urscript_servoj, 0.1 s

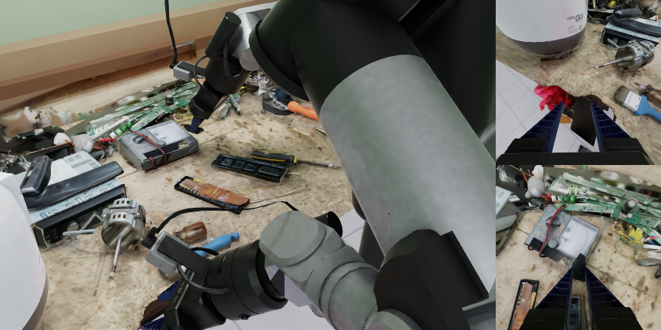R joints -62 -28 60 -75 -38 58 -48, 527 -30 73, 53 21 -82, 37 -93 0, 24. L joints 50 32 -25 -131 -59 47 -1, 172 348 59, 71 39 -59, 47 -88 -1, 55. Camera -225 549 637, 57 -58 -59, -71 -70 0
servoj([-1.0906, -0.4856, 1.0403, -1.3093, -0.6566, 1.0081, -0.8357]) # right
rq_move(196) # right
servoj([0.8698, 0.5593, -0.4396, -2.2892, -1.0211, 0.8145, -0.0134]) # left
rq_move(118) # left

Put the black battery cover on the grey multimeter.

servoj([-1.1323, -0.4120, 1.0390, -1.1767, -0.6610, 0.9697, -0.8622]) # right
rq_move(255) # right
rq_move(116) # left
